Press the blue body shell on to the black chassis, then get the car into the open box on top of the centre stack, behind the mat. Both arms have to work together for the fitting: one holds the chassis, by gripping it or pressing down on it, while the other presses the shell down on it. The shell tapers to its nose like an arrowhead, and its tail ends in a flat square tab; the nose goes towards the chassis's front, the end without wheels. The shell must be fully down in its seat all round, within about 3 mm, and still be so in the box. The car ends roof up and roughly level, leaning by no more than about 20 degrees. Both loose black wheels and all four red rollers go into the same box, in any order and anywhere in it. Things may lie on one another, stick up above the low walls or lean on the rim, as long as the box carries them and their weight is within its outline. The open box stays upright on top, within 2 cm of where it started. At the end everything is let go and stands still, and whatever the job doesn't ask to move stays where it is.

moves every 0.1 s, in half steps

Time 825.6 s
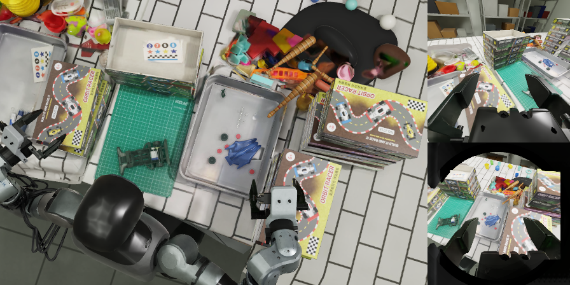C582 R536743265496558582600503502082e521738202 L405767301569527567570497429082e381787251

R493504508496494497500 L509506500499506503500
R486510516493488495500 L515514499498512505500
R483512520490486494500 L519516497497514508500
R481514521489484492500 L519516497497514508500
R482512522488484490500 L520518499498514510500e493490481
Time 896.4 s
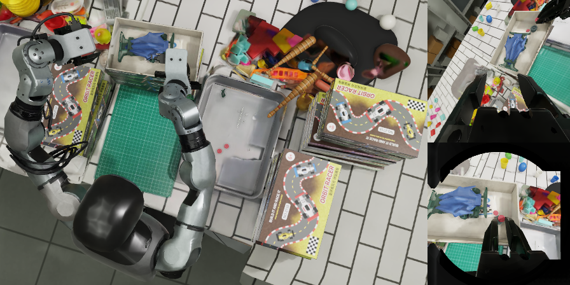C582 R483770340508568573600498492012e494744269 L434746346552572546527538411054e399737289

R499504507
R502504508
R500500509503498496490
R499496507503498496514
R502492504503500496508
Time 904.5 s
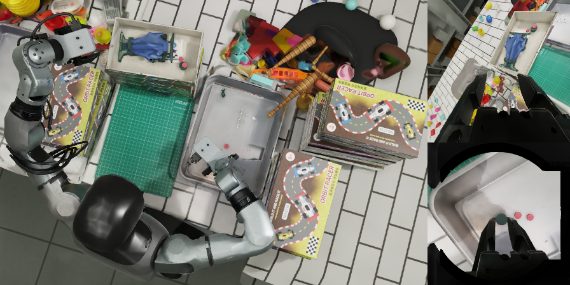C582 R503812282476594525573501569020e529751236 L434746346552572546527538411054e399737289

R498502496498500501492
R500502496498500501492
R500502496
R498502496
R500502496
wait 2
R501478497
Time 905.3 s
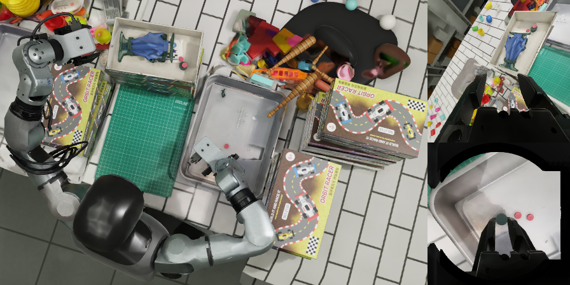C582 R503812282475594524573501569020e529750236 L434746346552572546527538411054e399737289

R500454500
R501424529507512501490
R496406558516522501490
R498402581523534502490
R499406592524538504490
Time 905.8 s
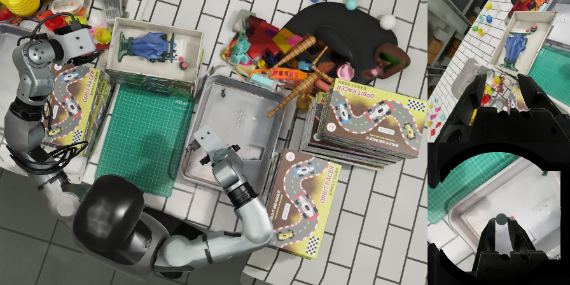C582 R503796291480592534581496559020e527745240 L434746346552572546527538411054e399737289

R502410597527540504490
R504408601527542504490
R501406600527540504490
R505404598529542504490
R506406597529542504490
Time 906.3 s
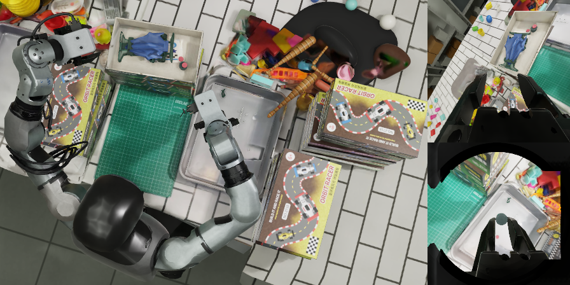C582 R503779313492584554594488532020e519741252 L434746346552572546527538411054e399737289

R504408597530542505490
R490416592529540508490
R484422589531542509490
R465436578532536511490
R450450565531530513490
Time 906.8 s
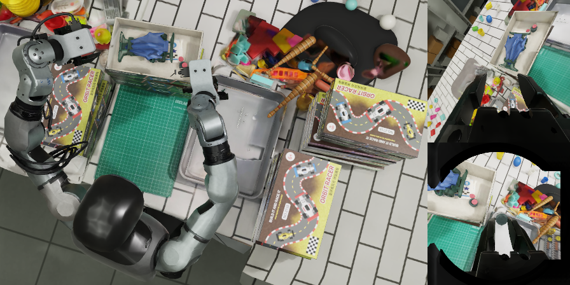C582 R498766331507572569599488502020e506737262 L434746346552572546527538411054e399737289

R453460548526524512490
R444470544526520512490
R442476540526520512490
R439480539524518512490e459532525
R459478525518512509490e469524518
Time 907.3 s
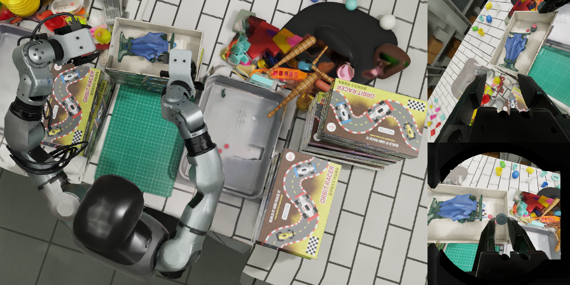C582 R485764340511562577599497488020e498742267 L434746346552572546527538411054e399737289

R488492520511510504490
R502500517507508501490
R491514518504504503490
R492512515
R499504512
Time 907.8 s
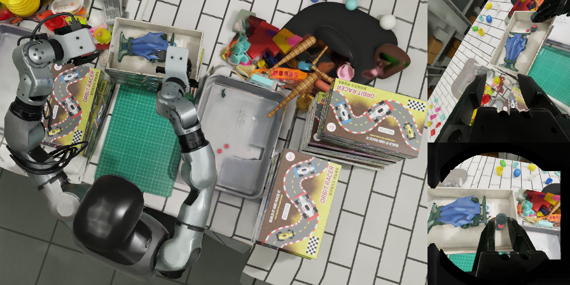C582 R484768343513562577599501483020e495745269 L434746346552572546527538411054e399737289

R500502509503502496490
R499502507
R499502507501502497490
R497500508
R499502507501500497490
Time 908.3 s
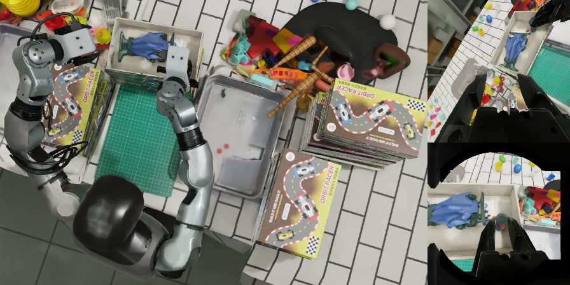C582 R484772343513564576598501482020e493746269 L434746346552572546527538411054e399737289

R499494507504500498514
R498492505503500496508
R496486504504498496500
R497484504504498496500
R497482504505498497500
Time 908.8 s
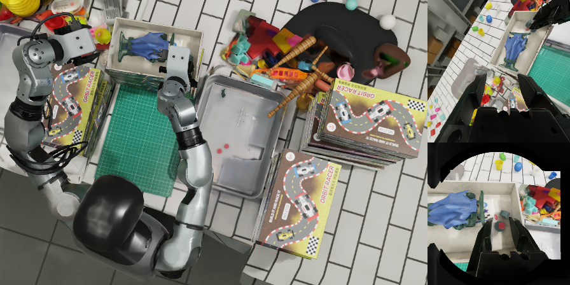C582 R484773344513564575598501482028e493746269 L434746346552572546527538411054e399737289

R497482504505500497500
R500484504505500497500
R502490504
R501494502
hold
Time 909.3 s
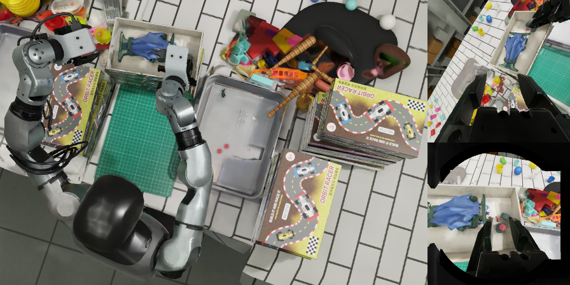C582 R483771344513563577599500483028e493746269 L434746346552572546527538411054e399737289

hold
hold
R500480496504500498500
R498462492506500499500
R503442479506496499500
R506432468504490500500
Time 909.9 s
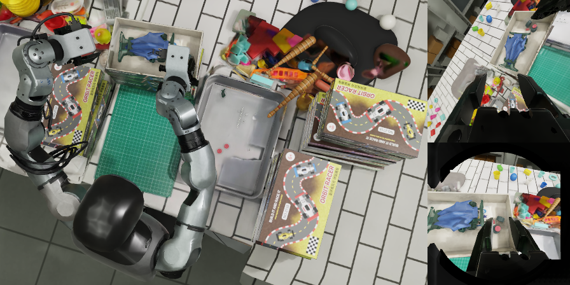C582 R486764343516559579598498482028e496744268 L434746346552572546527538411054e399737289

R532456457495484498500
R543486452487478497500
R546510450481474498500e546504481
R540524446476468496495e545504478
R548526444476468492495
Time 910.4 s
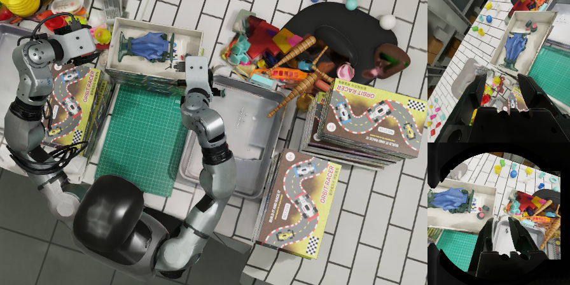C582 R497761332505566575600494498025e506742263 L434746346552572546527538411054e399737289

R536524460483476493500
R520534461480472492500
R520542459478468491500
R529546452476466488500
R518548455476462488500
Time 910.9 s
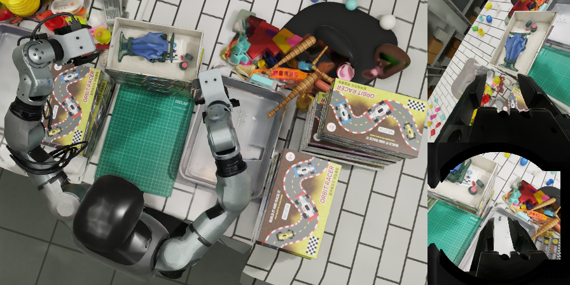C582 R504766324495574567598489519023e514740258 L434746346552572546527538411054e399737289

R510548457478460487500e524482468
R509546460480460488500e521484470
R509550460479462488500
R503554461477460489500
R506548463479462488500
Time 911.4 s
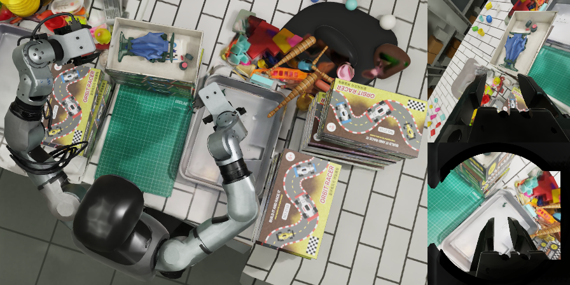C582 R506777313484586549585486551023e519737251 L434746346552572546527538411054e399737289

R508544462480462488500
R511542463480462488500
R511544463480462488500
R511544463481462489500
R512546461481462489500
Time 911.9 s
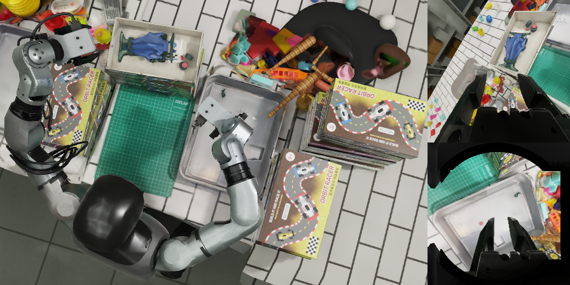C582 R509786305481593530565489575023e521738248 L434746346552572546527538411054e399737289

R512546461481462489500
R510544462480462488500
R511544463480464488500
R512546462480464488500
R511550468484470490500
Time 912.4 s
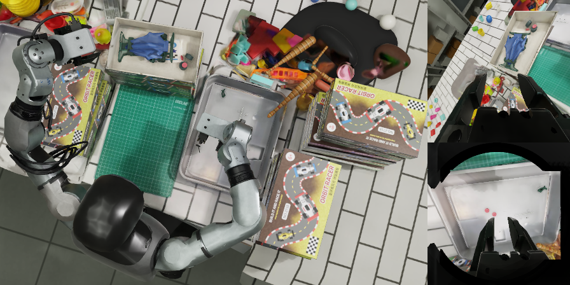C582 R511796296484598511540496592023e522740247 L434746346552572546527538411054e399737289

R510548475487476493500
R507542483491484496500
R504534489492486497500
R502522495495492498500
R502518499
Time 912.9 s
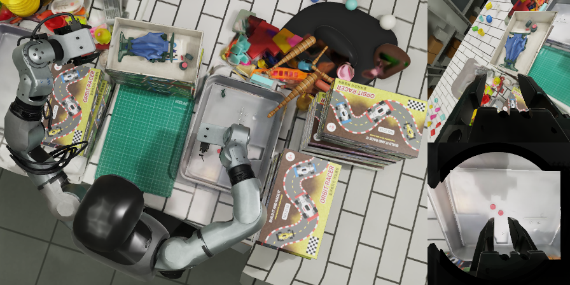C582 R512803293486599503528501596023e523743248 L434746346552572546527538411054e399737289

R503518501
R501520502
R500518504
R500518504
R502520504
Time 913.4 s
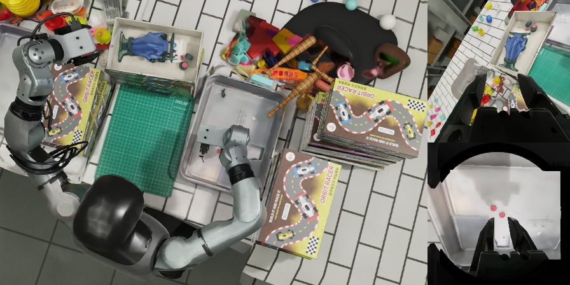C582 R512807292486599502528502596023e523744248 L434746346552572546527538411054e399737289

R502514504
R502508504
R500504504
R500504504
R500504504
R502502504
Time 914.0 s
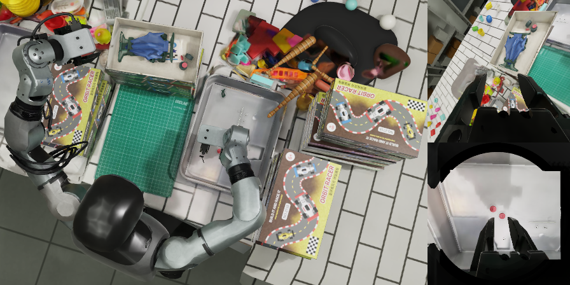C582 R512808292486599502528502596023e523745249 L434746346552572546527538411054e399737289

hold
hold
hold
hold
hold
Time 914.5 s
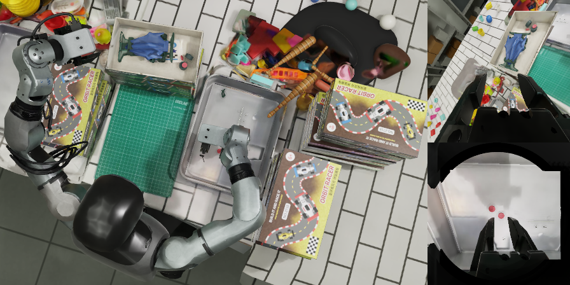C582 R512808293486599503529501596023e523746249 L434746346552572546527538411054e399737289

hold
R501510497
R504516498
R504518498
R504516500
R505516497
